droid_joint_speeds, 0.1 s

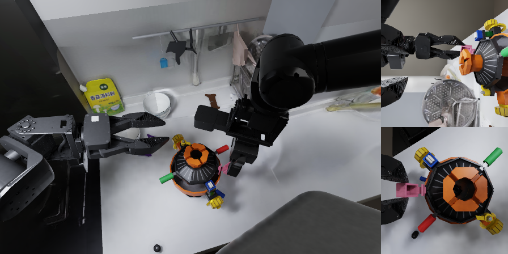R joints -139 -28 127 -111 -135 61 -10, 354 -100 192, 3 7 -100, 86 -52 -1, 26. L joints -135 65 -141 -111 -91 8 50, 419 73 355, 0 -97 -26, 100 0 0, 40. Camera 143 81 766, 54 -15 -83, -26 -97 0

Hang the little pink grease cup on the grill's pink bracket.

[0.00, 0.00, 0.00, 0.00, 0.00, 0.00, 0.00, 1.00, 0.00, 0.00, 0.00, 0.00, 0.00, 0.00, 0.00, 0.57]
